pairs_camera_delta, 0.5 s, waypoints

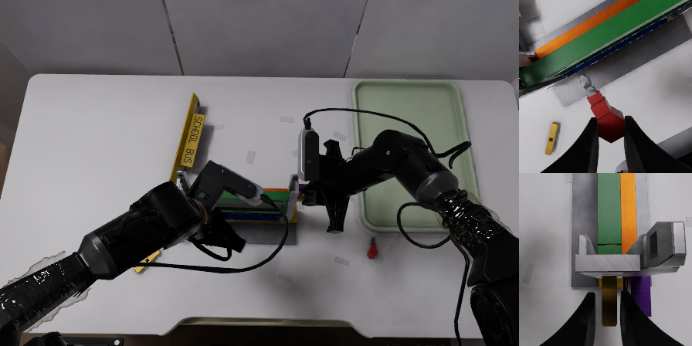R 89 43 813, -51 31 80, 3 -92 38, 15. L -87 84 749, 10 16 98, 87 47 -16, 16. Camera 929, 1 -37 -93

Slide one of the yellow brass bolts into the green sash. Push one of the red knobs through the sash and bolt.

R: position x=+27 y=-6 z=-19 rotation rx=-4.3 ry=+1.1 rz=+6.5 grip=-1 | L: position x=+0 y=+0 z=+0 rotation rx=+0.0 ry=+0.1 rz=+0.0 grip=-16
